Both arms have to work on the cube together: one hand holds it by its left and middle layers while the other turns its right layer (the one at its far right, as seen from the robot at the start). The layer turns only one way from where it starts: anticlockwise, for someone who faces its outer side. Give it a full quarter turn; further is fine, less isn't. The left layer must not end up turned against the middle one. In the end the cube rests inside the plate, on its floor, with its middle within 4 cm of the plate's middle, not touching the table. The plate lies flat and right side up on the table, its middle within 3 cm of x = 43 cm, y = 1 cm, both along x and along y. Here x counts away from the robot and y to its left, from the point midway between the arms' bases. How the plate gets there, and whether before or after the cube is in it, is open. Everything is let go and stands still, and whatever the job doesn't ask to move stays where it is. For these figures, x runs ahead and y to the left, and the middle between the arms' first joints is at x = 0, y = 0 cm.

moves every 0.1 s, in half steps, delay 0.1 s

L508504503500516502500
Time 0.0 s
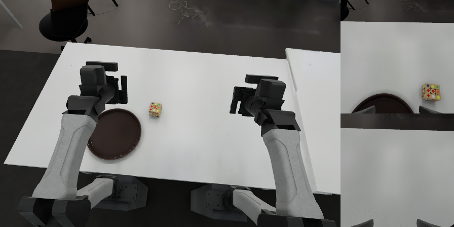C562 R575650335507567574600499492073 L450647347506564577600500493074

L517510508498532502500
L530522515498548504500
L538534522496556504500
L547544526496560504500
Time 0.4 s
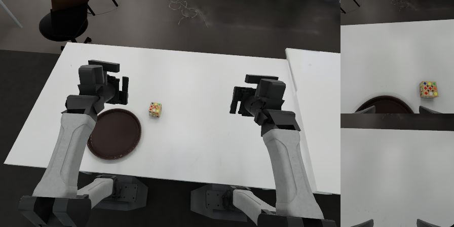C562 R575650335507567574600499492073 L451648348515564575598501480074

L551548525496562504500
L549548523498562504500
L546548522498562504500
L544550520498562502500
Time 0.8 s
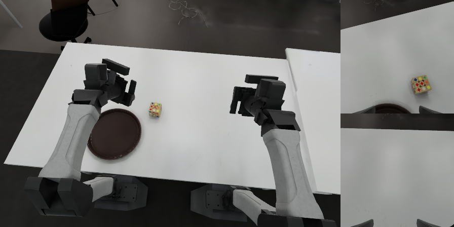C562 R575650335507567574600499492073 L458654352534566567588501453074

L542548520500562502500
L542546518500562502500
L542546516500562502500
L539548512498562502500
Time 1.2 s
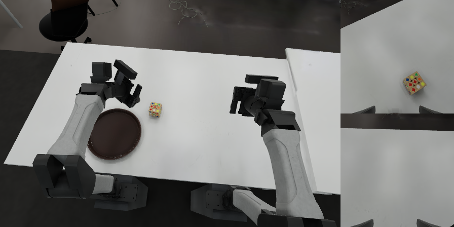C562 R575650335507567574600499492073 L464662355551567554572502430074

L539554506496562502500
L538558500494562503500
L536560496494562503500
L536562494494562503500
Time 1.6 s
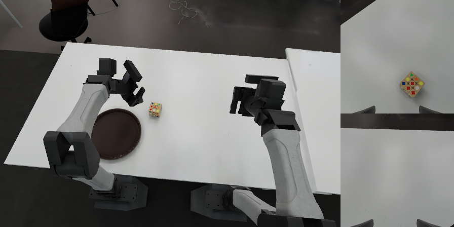C562 R575650335507567574600499492073 L468668360562568538550504413074

L537562490494564501500
L537564486492564501500
L532560483492560501500
L526548479492546499500
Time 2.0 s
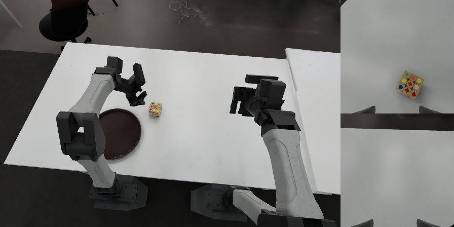C562 R575650335507567574600499492073 L472676362569570519523504403074

L522542476492540499500
L518536476492536499500
L516534482492532499500
L514536483492528499500
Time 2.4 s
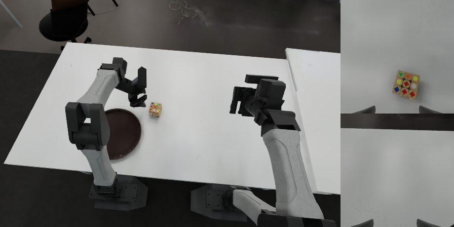C562 R575650335507567574600499492073 L473681362570571506505504400074

L514534479490524499500
L512532479490528499500
L512530481490532499500
L510532481490538499500
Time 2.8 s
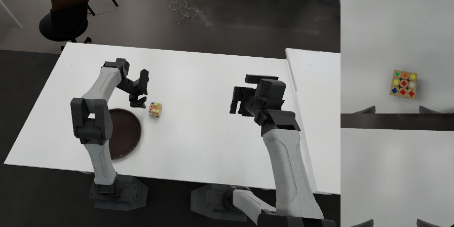C562 R575650335507567574600499492073 L474684362570571497493503400074

L508530475490530499500
L507524471488520499500
L507518471490512501500
L506514479490508501500
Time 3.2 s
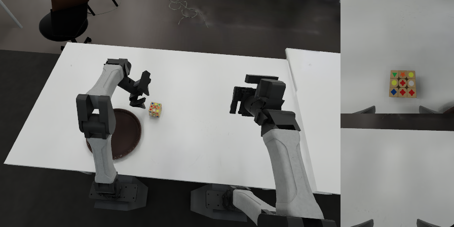C562 R575650335507567574600499492073 L475686362569571489481503402074

L507514485492506501500
L505514487492504501500
L505518487492504501500
L505518487492504501500
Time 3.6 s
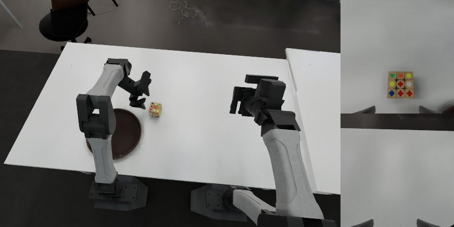C562 R575650335507567574600499492073 L475686361569571488479503402074

L505518487492504501500
L505518487492502501500
L505518487490502501500
L505518487490502501500
L505518487492502501500
L505518487492502501500
L505518487492502501500
L505518485490502501500
L505518485490502501500
L503518488492502501500
L503518488492502501500
L503518488492502501500
L501518488492502501500
L501518488492502501500
L501516488492502501500
L501514490492502501500
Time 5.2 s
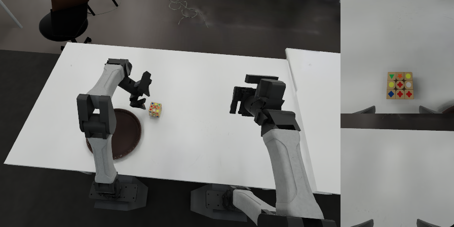C562 R575650335507567574600499492073 L475686361569571487479502402074

L501514490492502501500
L501512492494502501500
L501510494
L502508496
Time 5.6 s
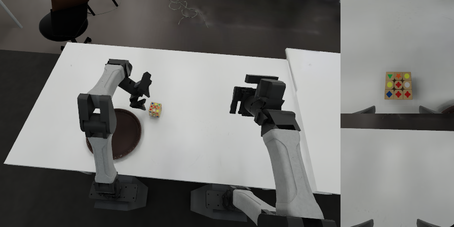C562 R575650335507567574600499492073 L475687360569571485479501402074

L502508496
L515514492
L529522489
L537538486
L537544488
L530540495
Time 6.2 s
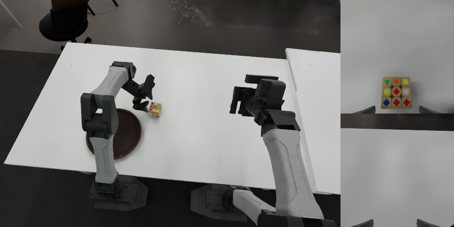C562 R575650335507567574600499492073 L479691358568571482476499403074

L522532502
L516526502
L512522501
L508520499
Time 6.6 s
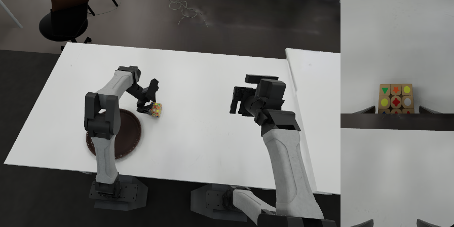C562 R575650335507567574600499492073 L482696358568571483477499403074

L506520499
L506522497
L508524495
L507524493
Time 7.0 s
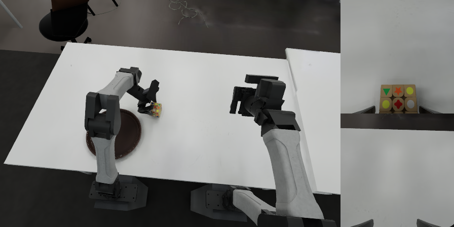C562 R575650335507567574600499492073 L483698359568571484477501403074

L505518491
L503514494
L501514492
L501514492
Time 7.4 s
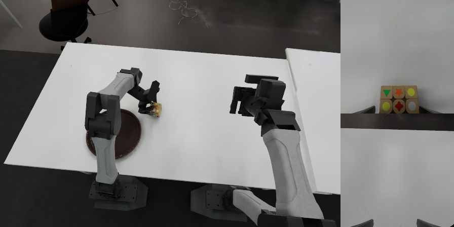C562 R575650335507567574600499492073 L484699359568571485477501403074

L501514490494498499500
L501514490494498499500
L501514490494498499500
L501512490494498499500
L501510490494498499500
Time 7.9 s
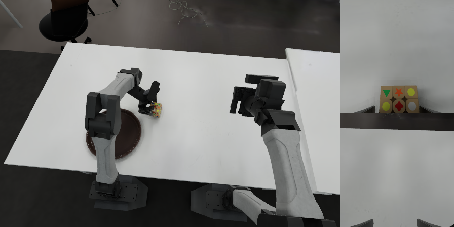C562 R575650335507567574600499492073 L484699359568571485477502403074

L501510490494498499500
L501508492
L501506494
L503506494
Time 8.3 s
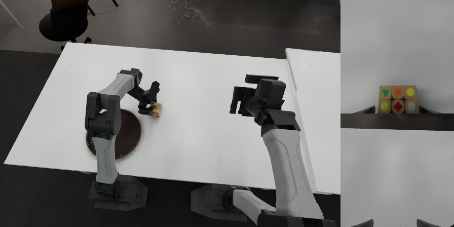C562 R575650335507567574600499492073 L483700358568571485477501403074

L501506494
L501508494
L501508494
L503506494
L501508494
L501506494
L501506494
L503506494
L501506494
L501506494
L503506494
L503506494
R478504500502494502460 L501506494496500498460
R458506500504488502460 L501506494496500498460
R432510499506482503460 L503506494496500498460
R415520494504480504462 L501506494496500500460
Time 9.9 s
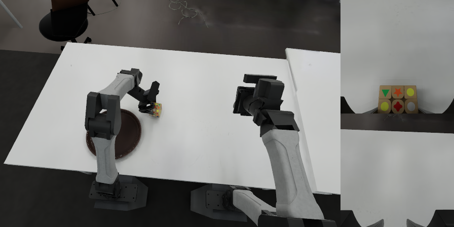C562 R572649336504565576600499495028 L483700358569571485478501403053

R417528492502482504483 L501506494496500500460
R419532494502486504500 L501506494496500500460
R421532494502488504500 L501506494
R425530495502488504500 L501506494
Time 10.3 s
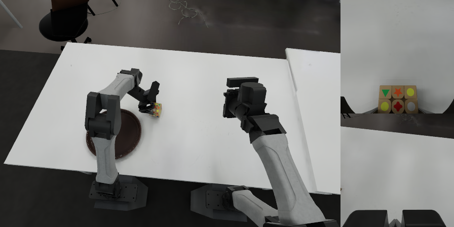C562 R557651335493563577600501509000 L483700358569571485478501403053

R423528498504488504500 L501496494
R423530498504488504500 L501486494
R425532497504488504500 L502478496
R425534497504488504500 L496456500504490496490
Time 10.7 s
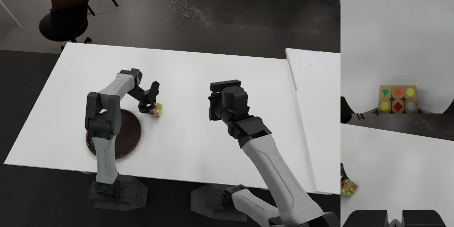C562 R543654334483560578598502520000 L483699358568571484478500403053

R424536500504488504500 L493436507511482491490
R426540501502488502500 L489420511517476488490
R422544502502488502500 L477402516523472486490
R422548502502488502500 L469392527528470483490
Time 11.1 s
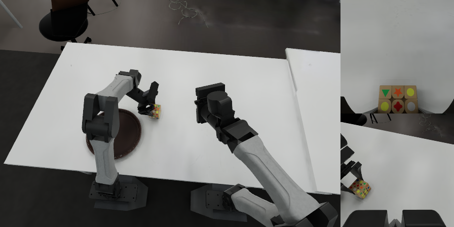C562 R530656334474556578595504530000 L482697355569571487484498401053

R424546501502488502500 L463398530530470481490
R424546501502488502500 L457406528528472481490
R422546502502488502500 L450412525526472481490
R424546500502488502500 L450416525526474483490
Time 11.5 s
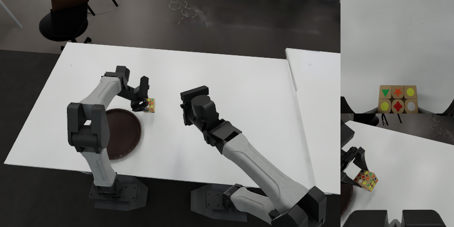C562 R516659334465554577592504539000 L475686357574567505499508400053

R423548498502486502500 L444418524528474483490
R421548498504486502500 L440416524528474483490
R426548499504486500500 L442420522528476483490
R421550498504484500500 L438422522530474483490
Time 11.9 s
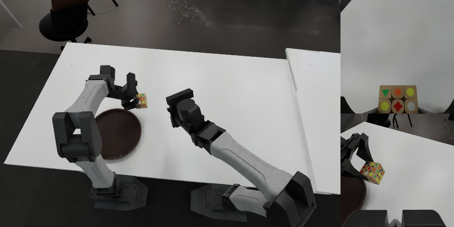C562 R503663334457550575588505548000 L465680359575563521515515402053

R421550498504484500500 L438424520530474483490
R425546497504484500500 L442428520531476485490
R421544498506484501500 L442428522531478485490
R418538500508482501500 L444428522533478487490
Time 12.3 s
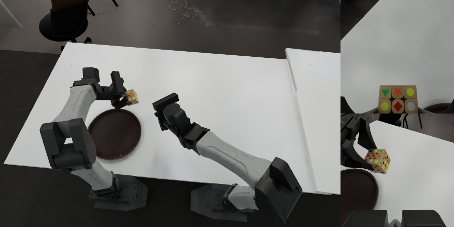C562 R491670333450549571583505555000 L454675361574556537531521407053

R418532500508482503500 L448432519533478487490
R414530500508480503500 L452434519533476487490
R410526501511478505500 L456434520535476487490
R412526501511478505500 L460434522535478489490
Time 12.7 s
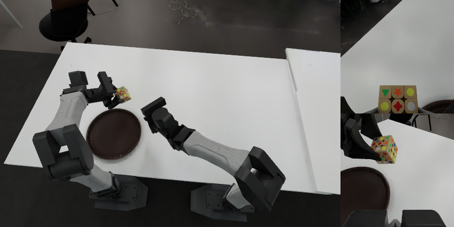C562 R479676333444547568578504562000 L445672362571549551545525414053

R411532499511478505500 L466434521535476490490
R411536497508478503500 L474434521537476490490
R415536496508478503500 L480436520535476492490
R419538496508478503500 L484438520532484495490
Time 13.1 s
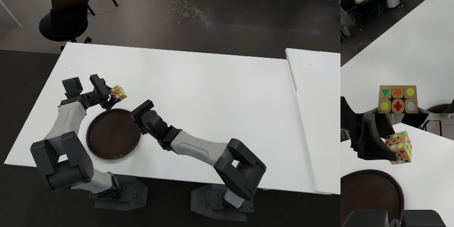C562 R466681333436543564571503570000 L441671362566540564557528423053

R431538495508480503500 L482438522528488499490
R439536496506482501500 L484442520524492504490
R449534495506484501500 L487448513521496506490
R457530494504486500500 L489454507519496506490
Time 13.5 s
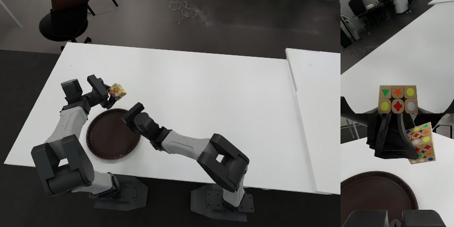C562 R456685333430540559565502576000 L440669364564535569562530428053

R467530493504488500500 L488456505517498506490
R473530493504490500500 L488458505517498506490
R479532492502490500500 L488458505517498506490
R481536492502490498500 L488458505517498506490
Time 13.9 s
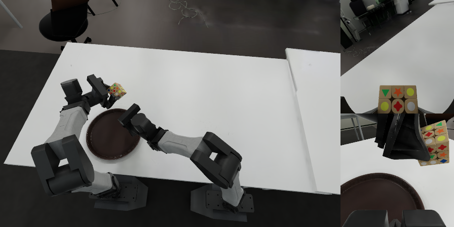C562 R451687333427538557562501579000 L440668364563534569562530428053

R483536492502490498500 L490458505517498506490
R483536492502492498500 L490458505517498506490
R485532491502492498500 L490458505517498506490
R489526493500494498500 L490458505515498507490
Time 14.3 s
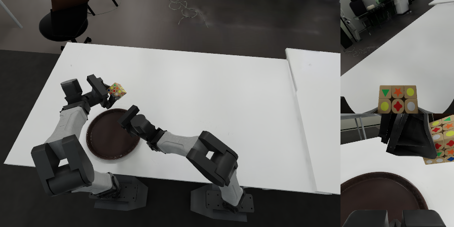C562 R450690333425537555559501580000 L440668364563534569562530428052

R491522493500494496500 L490458505517498506490
R493520493 L490462505515498505490
R493522493 L490468505513498505490
R495524492 L490474505510498503490
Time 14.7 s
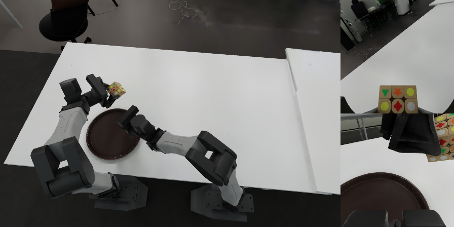C562 R449690333424536554558501581000 L440667365563533570562533429052

R495524492 L492474505510498503490
R495524492 L492474505510498503490
R495526492 L492474503510498503490
R497526492 L492476503508498503490
R497528492 L494476503508498503490
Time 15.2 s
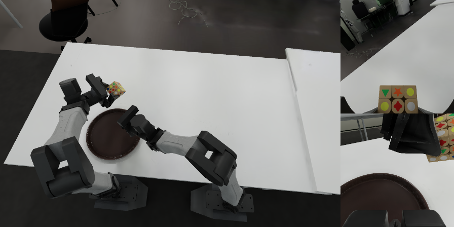C562 R449690333424535554558501581000 L440666365563533571562533429052

R497526492 L494476503508498503490
R497528492 L494476503508498503490
R497526492 L494476503508498503490
R497528492 L494476503508498503490
R497528492 L494478503508498503490
R497528492 L494482503506498503490
R497526492 L494492503
R497528492 L496498502
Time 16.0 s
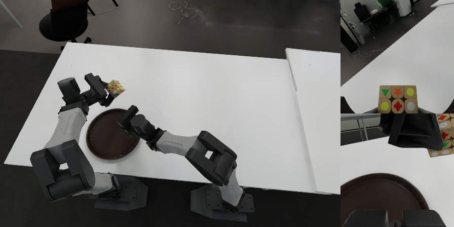C562 R449690333424536554558500581000 L440663365562531572562536430052

R497524492 L496500502
R497520492 L496500502
R497518492 L496500502
R497518492 L496500502
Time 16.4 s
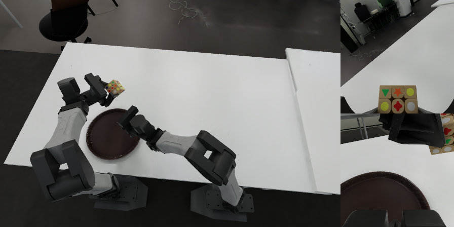C562 R449691333424536554558500581000 L439663365562531572562536431052

R497518492 L496500502
R497516494 L496500502
R497516494
R500510496
R500504498
hold
